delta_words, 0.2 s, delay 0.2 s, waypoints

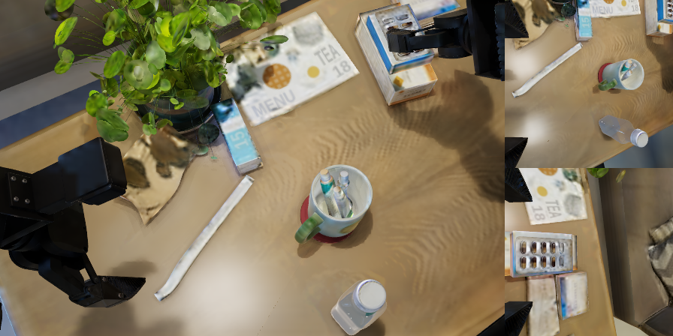R 260 725 527, -17 78 60, 96 -1 29, 107. L -131 644 179, 48 86 14, 26 1 -97, 108. Camera 882, 0 92 38, 100 0 0

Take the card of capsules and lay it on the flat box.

R right 5 up 51 near 22 tipaway 1 tipleft 1 open 1 L tipaway 0 open 1
